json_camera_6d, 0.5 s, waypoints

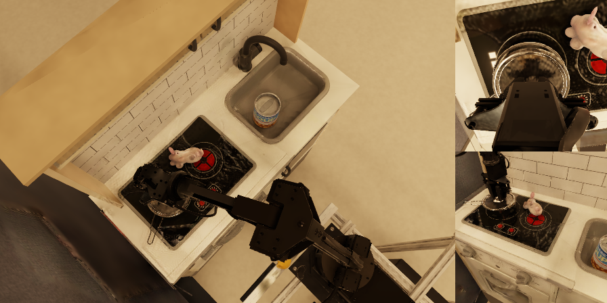R -135 89 795, 2 28 96, 80 -58 15, 17. Camera 836, -1 -29 -96
{"arm": {"position": [-0.135, 0.089, 0.795], "rotation": [-0.601, -0.764, 0.234, 0.799, -0.583, 0.149], "gripper": 0.017}}

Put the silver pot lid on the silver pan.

{"arm": {"position": [-0.139, 0.091, 0.798], "rotation": [-0.597, -0.769, 0.229, 0.802, -0.576, 0.157], "gripper": 0.000}}
